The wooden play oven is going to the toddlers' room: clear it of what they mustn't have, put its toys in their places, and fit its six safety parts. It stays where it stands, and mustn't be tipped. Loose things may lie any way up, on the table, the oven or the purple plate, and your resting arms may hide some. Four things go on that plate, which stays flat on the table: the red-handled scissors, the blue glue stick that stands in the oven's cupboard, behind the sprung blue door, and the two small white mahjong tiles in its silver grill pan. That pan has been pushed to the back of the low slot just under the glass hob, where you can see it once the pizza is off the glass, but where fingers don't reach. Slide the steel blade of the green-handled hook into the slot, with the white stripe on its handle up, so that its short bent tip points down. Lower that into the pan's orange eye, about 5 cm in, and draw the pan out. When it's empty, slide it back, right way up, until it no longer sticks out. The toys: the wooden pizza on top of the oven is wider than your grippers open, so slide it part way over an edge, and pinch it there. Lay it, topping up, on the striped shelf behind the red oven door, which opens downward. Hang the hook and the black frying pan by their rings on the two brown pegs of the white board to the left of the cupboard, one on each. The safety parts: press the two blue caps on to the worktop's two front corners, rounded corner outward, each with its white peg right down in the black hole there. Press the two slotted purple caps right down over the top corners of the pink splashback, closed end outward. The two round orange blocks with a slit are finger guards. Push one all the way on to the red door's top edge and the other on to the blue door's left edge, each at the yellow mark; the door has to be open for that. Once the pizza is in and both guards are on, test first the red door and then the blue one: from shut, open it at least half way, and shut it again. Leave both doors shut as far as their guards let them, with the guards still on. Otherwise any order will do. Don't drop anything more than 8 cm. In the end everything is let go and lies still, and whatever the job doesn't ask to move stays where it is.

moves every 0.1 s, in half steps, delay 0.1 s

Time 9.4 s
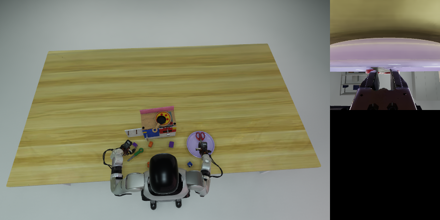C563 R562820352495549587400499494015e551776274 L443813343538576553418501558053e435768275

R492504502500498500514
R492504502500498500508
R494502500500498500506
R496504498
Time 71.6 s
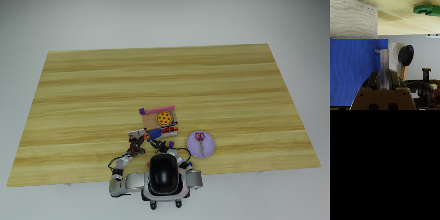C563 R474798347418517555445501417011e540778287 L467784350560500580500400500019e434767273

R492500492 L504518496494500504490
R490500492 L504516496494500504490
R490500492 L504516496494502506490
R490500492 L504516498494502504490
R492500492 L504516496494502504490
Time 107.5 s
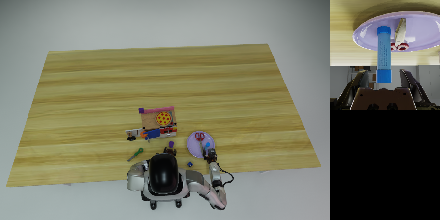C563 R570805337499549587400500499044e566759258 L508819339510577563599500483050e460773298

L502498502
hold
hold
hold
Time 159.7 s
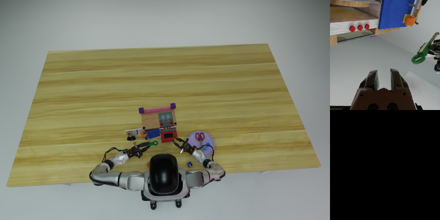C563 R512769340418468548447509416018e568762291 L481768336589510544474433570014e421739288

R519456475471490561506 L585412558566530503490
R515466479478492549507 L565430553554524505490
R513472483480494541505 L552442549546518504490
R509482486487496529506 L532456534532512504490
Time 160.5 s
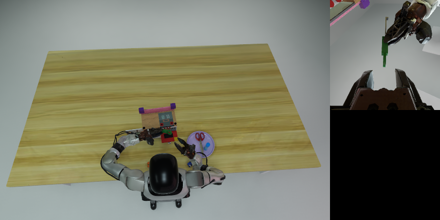C563 R516760337433447552455473415030e567763289 L497754347596499526489409540014e428744302

R451468528 L504480502506502496490
R447466527 L504480502506502496490
R453472524 L504480502504500496490
R465480516 L504486500
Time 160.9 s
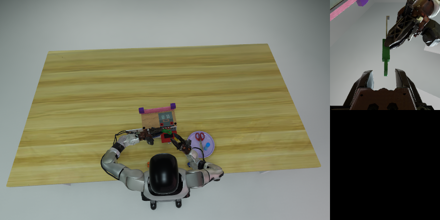C563 R508755342433447552455473415030e566763293 L497753347597499526488408539014e428744303

R475484511 L502490500
R486490505 L500494502
R492494502
R496496498
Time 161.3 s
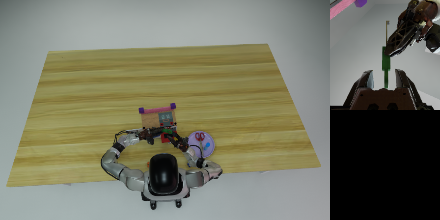C563 R506753344433448552455472415030e565763295 L498752347597497526487408538014e428744303

R496496498
R496496498
R496496498
R496496498
R498496498
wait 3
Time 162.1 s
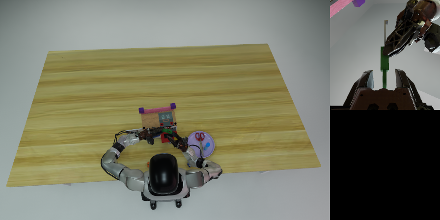C563 R505753344432447551456472414030e565763296 L498752347597497526487408538014e428744303

hold
R492494506
R483488511
R475482519
R471478523
R475482519
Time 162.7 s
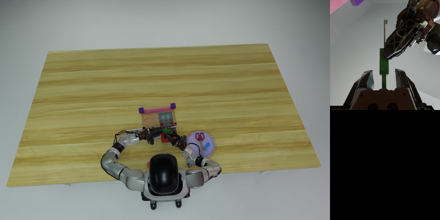C563 R502750346432447551456473414030e564763298 L498752347597497526487408538014e428744303

R483488513
R492496506
R496498504
R500498502500500500490
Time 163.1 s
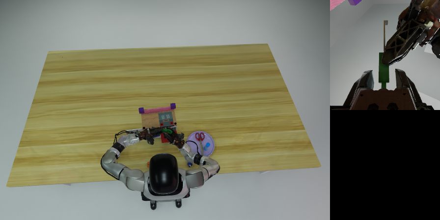C563 R499748348432447551456473414030e562763300 L498752347597497526487408538014e428744303

R500498502500502500490
R500500502500502500493
hold
hold
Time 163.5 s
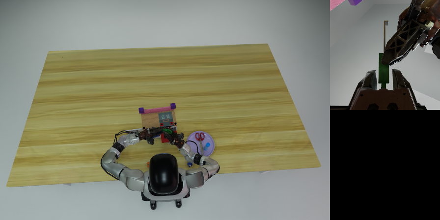C563 R499748348432447552456473414021e562763300 L498752347597497526487408538014e428744303

hold
R502500500500500500478
R502500500500500500478
R500500498500498500487
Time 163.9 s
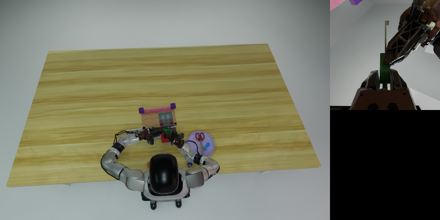C563 R499748348432447552456473415013e562763300 L498752347597497526487408538014e428744303

R500500500500500500487
R500500500498500502487
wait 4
L500500502500500500515
L500500500500500500515
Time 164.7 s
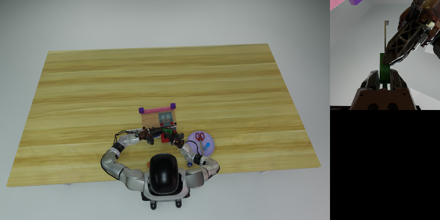C563 R499748348433447552456472415013e562763300 L498752347597497526487408538015e428744303

L500500500500500500513
hold
hold
hold
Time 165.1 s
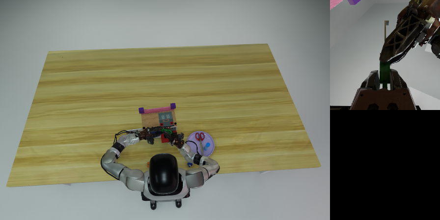C563 R499748348433447552456472415013e562763300 L498752348597497526487408538028e428744302

hold
L488502495
L476502493
L460504490
L452504490
L458502490
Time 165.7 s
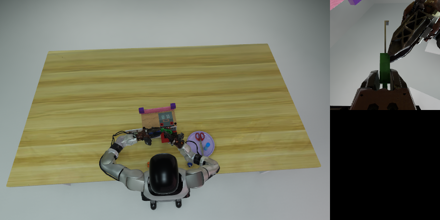C563 R499748348433447552456472415013e562763300 L492752346597497526487408538028e427743301

L470502493
R502500496506502492490 L484502495
R504500494513506485490 L492502500
R511500487526512469490 L496504502
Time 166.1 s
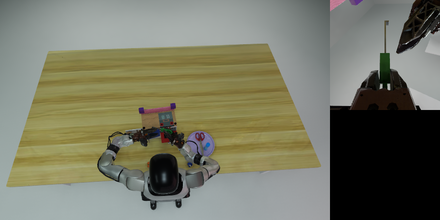C563 R500749348431449552454476415013e564761299 L489752345597497525487408538028e426742299

R515498481534518458490 L496504502
R517496473545522446490 L498504502
R518494469551524440490
R518494469553526437490
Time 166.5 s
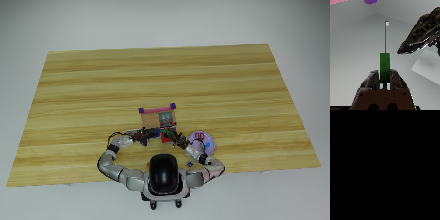C563 R503749344424460551441511420013e570755296 L489752345597497525487408538028e426742299

R520496469553526437490
R515500471555524437490
R515504473557524437490
R507520476559520437490
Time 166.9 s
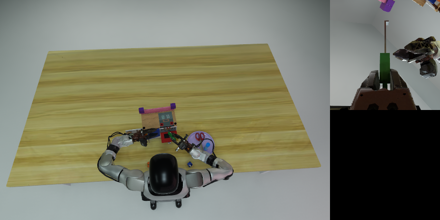C563 R507750339418476553444557439013e576747291 L488752345597497526487408538028e426742299

R501536478561518437490
R493556484563512439490
R489570487563508437490
R487574489557506441490
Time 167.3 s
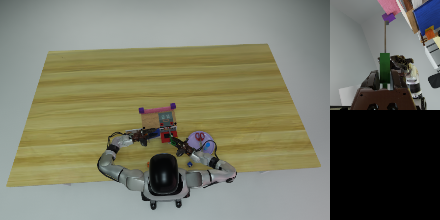C563 R506759335415488552468590470013e577744288 L488752345597497526487408538028e426742299

R489578489551506444490
R488566495542504456490
R490554502536502464490
R493538514521502477490
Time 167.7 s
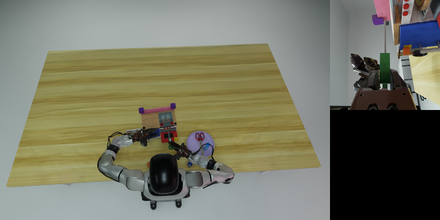C563 R503771334415498552495600495013e576749288 L488752345597497526487408538028e426742299

R495522522511500487490
R497510518
R500506508
hold
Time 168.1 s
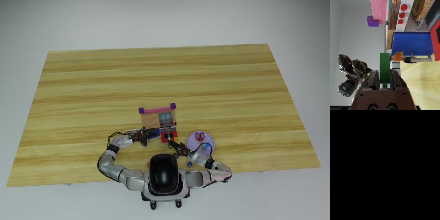C563 R503774337415501552501600500013e574751290 L488752345597497526487408538028e426742299

hold
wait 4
R502506502
R502514506
R499518512502498500490
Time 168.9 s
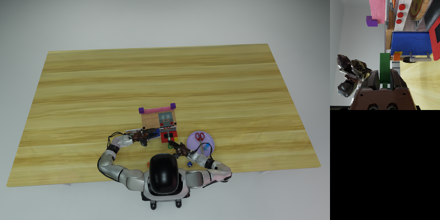C563 R503775337415501552501600500013e574752290 L488752345597497526487408538028e426742299

R499518514
R499512516
R501508514
R499502516
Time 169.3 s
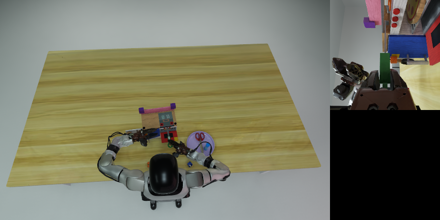C563 R502777340414500551501600501013e573754292 L488752345597497526487408538028e426742299

R499502518
R499500518
R499502518
R501502512
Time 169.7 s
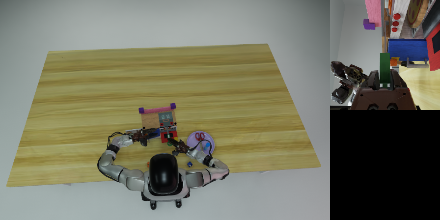C563 R502777342414500551501600502013e572754294 L488752345597497526487408538028e426742299

R502502506
hold
hold
hold
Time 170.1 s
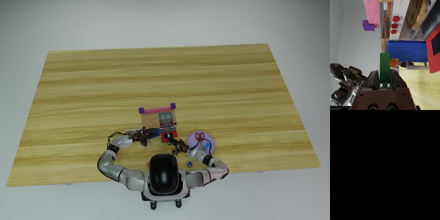C563 R502777343414500551501600501013e571755295 L488752345597497526487408538028e426742299

R499496514
R499494526
R496494538
R496494542
R496496538
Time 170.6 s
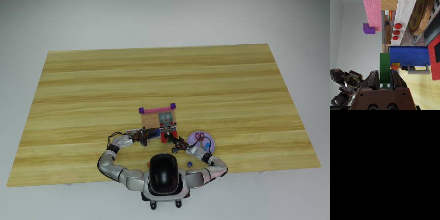C563 R501777348414500550501600501013e570755297 L488752345597497526487408538028e426742299

R498498532
R499498526
R499500522
R499504514
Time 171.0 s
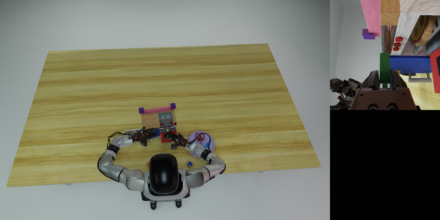C563 R500777352414501551501600501013e568755300 L488752345597497526487408538028e426742299

R502508508
R502508504
R500508504
R500504498
